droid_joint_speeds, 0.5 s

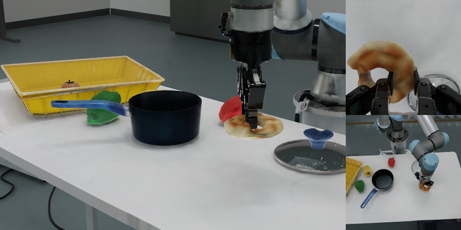R joints 148 -116 -86 -68 90 68, 460 476 130, -1 0 -100, -17 -98 0, 29. Camera 835 1411 479, -23 -92 -32, -97 24 -1

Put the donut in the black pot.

[-0.34, 0.13, -0.21, 0.08, 0.00, -0.34, 1.00]
